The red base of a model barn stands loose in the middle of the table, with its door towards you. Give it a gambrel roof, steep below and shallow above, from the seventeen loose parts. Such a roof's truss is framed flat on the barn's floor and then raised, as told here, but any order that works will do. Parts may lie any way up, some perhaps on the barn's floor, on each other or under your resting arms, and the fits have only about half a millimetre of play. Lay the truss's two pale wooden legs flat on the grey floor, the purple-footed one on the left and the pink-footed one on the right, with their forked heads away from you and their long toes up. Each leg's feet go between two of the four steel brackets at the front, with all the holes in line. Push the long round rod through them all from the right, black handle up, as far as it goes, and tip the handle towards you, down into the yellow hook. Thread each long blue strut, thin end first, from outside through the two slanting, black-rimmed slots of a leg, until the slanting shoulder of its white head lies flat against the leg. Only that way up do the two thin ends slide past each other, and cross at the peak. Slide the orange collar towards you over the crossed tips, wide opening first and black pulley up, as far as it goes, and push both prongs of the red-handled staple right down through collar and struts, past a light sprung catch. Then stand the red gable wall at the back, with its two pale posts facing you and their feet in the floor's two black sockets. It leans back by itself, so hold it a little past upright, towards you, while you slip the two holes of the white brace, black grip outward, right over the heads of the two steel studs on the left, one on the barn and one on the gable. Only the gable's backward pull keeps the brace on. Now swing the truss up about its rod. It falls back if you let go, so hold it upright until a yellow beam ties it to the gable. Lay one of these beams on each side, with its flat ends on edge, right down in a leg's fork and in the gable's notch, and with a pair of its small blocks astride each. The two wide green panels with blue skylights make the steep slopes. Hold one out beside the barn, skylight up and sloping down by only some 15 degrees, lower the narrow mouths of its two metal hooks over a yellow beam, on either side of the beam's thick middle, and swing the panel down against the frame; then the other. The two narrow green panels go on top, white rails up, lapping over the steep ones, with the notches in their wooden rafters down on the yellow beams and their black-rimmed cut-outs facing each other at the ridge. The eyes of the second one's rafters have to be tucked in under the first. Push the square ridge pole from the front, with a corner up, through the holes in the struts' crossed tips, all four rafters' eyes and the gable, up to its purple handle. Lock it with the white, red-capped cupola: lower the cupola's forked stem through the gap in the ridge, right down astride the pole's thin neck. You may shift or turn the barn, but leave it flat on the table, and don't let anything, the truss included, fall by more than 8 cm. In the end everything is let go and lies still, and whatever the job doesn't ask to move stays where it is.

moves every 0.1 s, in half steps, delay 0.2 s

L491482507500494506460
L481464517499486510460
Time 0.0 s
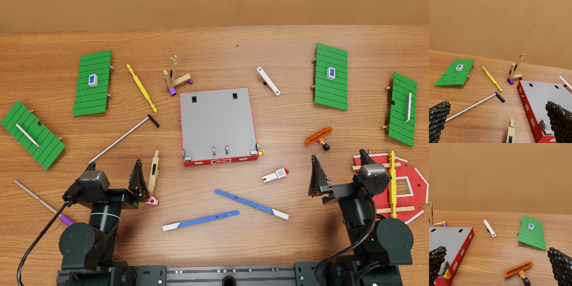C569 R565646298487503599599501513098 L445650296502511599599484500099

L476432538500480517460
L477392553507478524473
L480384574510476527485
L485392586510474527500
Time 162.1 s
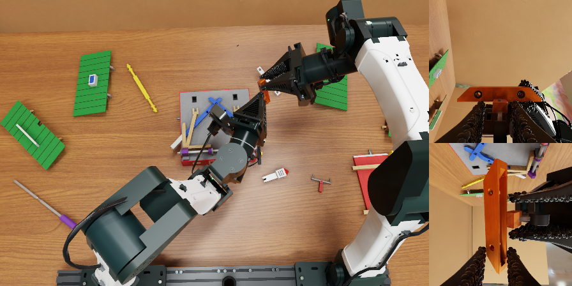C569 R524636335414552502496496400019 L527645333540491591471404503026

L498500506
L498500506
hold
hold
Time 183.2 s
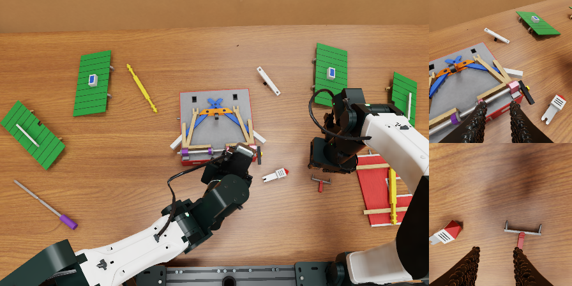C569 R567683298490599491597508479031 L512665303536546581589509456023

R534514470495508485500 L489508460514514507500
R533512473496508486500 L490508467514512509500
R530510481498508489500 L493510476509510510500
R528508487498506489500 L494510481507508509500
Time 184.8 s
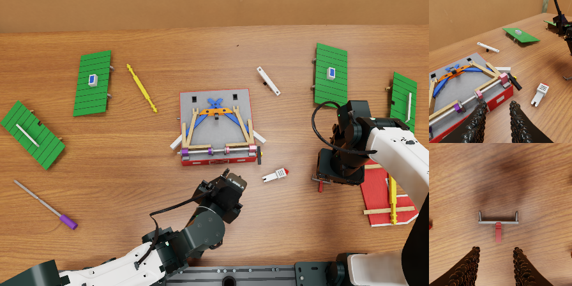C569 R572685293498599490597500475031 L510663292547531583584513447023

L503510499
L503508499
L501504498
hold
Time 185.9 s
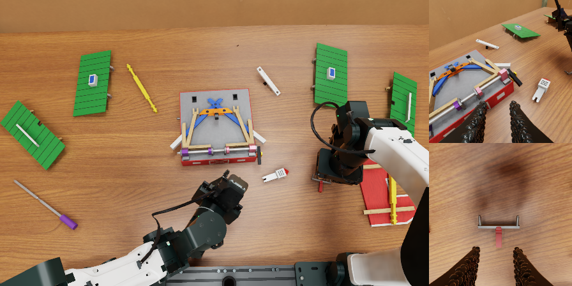C569 R572688293498600491597500475031 L510665292547533582583515447023

R495524485
R496522488
R496524486
R496522488
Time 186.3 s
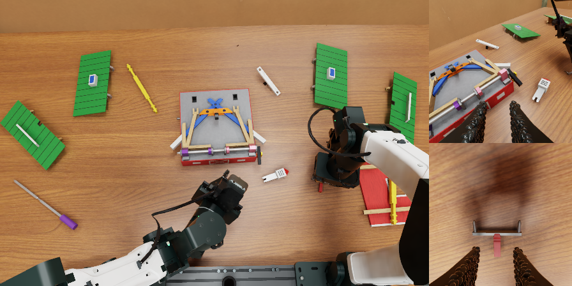C569 R572692292498599490597500475031 L510665292547533582583515447023

R496522488
R495524490
R496520488
R496514488
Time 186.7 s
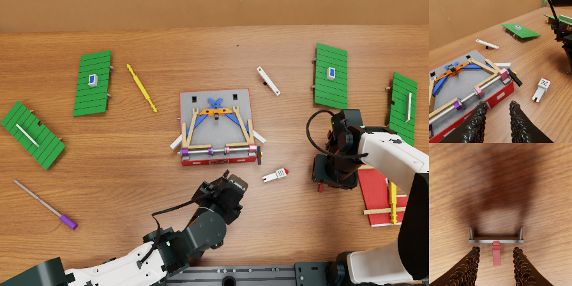C569 R572695292498599490597500475031 L510665292547533582583515447023

R495508490
R495506490
R495506490
R496506492
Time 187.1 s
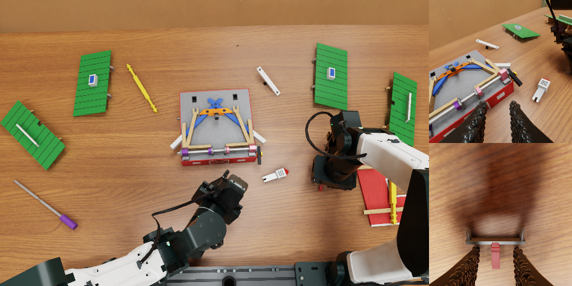C569 R572696292498599490597500475031 L510665292547533582583515447023

R497502497
R497502497
R497502497
R497502497500500500470
R497502497500500500470
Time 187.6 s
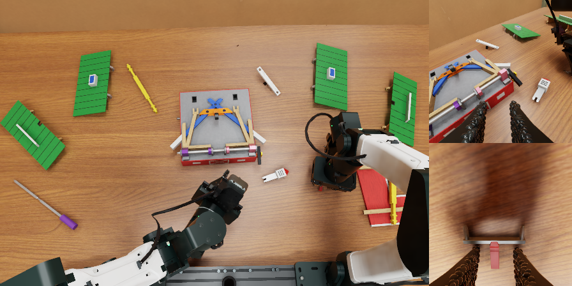C569 R572696291498599489597499474031 L510665292547533582583515447023

R499496496500500500490
R499496496500500500494
R499496496500498500494
R499496496500498500494
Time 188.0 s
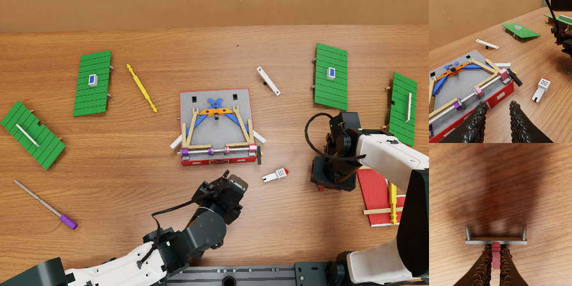C569 R572696291497599489597500474008 L510665292547533582583515447023

R499496496
R499496497
R499496496
R499496496
R499496496
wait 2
R499498502
R501496504
R501498504
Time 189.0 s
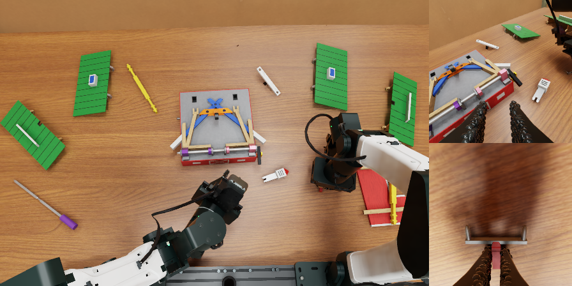C569 R572696291497599489597500475008 L510665292547533582583515447023

R501498504
R501498504
R501498504
R501498504
R501498504
R501498504
R501498504
R501498504
R501498504
R501498504
R501498504
R501498504
R499498504
R501498504
R501498504
R501498503
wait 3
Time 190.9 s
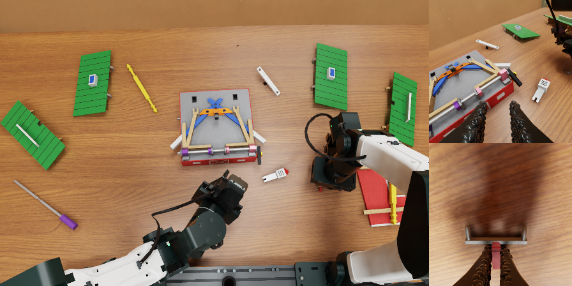C569 R572696291497599490597500475008 L510665292547533582583515447023

hold
R497476503501504503494
R492454506502506505494
R462432523501514515494
R432426537498522525494
R412438539494526528494
R406452533490528528494
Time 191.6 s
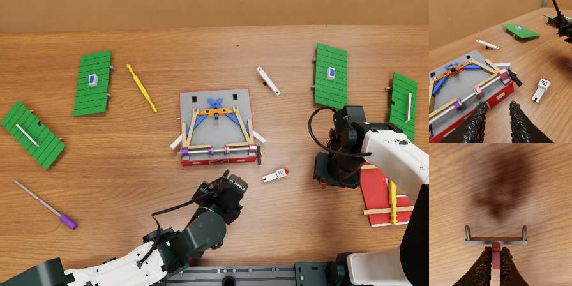C569 R569685293494599489596502473008 L510665292547533582583515447023

R408464521484528528494
R428484513483524524494
R427486508479522522494
R422482504477520524494
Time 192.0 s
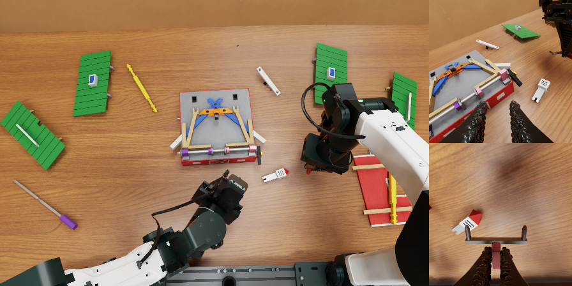C569 R557676299482598489593513465008 L510665292547533582583515447023

R410476509476518526494
R428484504480516521494
R427486502476516519494
R420486499472516520494
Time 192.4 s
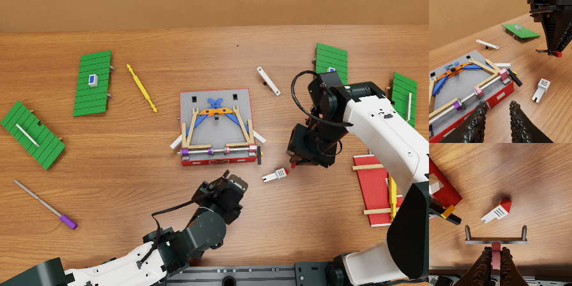C569 R546671301473595483589518459008 L510665292547533582583515447023

R406484503471516522494
R428492500475514517494
R431498497474514514494
R434504496473514512494
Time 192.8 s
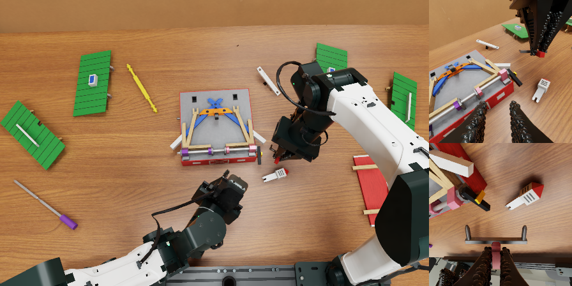C569 R534667302466591476587521455008 L510665292547533582583515447023

R432508495473512510494
R441508494473512510494
R451508495476510508494
R466510494479510505494
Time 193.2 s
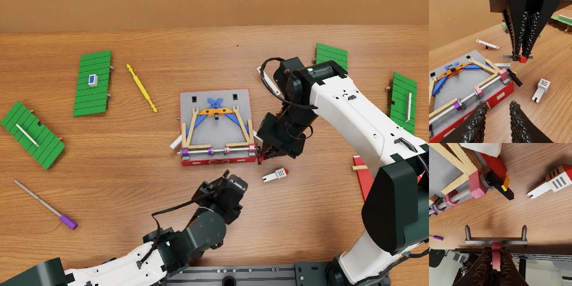C569 R526665302462588471585520451008 L510665292547533582583515447023

R468514493482506504494
R471518492482506502494
R470520494482504502494
R473520493480504502494
